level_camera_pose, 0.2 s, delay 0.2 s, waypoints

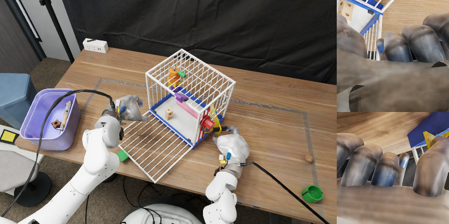R 224 827 497, -32 59 74, -91 2 -41, 45, tips -50 -142 220, -54 -208 221, -19 -163 137, 1 -168 131, 22 -172 125. L -103 728 536, 42 89 19, -42 1 91, 57, tips -48 130 216, -50 208 218, -11 152 137, 10 155 132, 31 158 127. Camera 880, 0 80 60, 100 0 0
R556707374468559574409502459045t500500500i500500500m500500500r500500500l500500500 L474682384542589519458501591057t500500500i500500500m500500500r500500500l500500500

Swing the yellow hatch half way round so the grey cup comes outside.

R564706376461561569414502449045 L474682384543589518458502591060
